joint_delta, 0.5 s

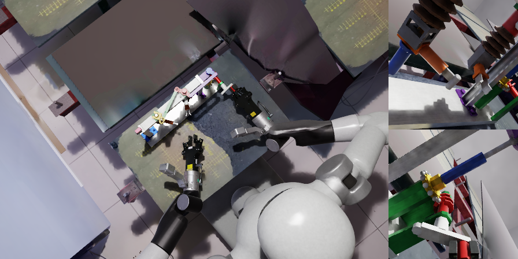R joints 3 59 -55 -121 0 33 -54, 429 -214 75, 100 2 0, 1 -49 87, 12. L joints -46 56 98 -118 -91 -26 18, 384 28 24, 72 -63 -30, -36 -70 61, 18. Camera 329 67 1302, 6 -5 -100, -63 -77 0

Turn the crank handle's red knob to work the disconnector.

R505442498490463555523488 L500500500500500500500499
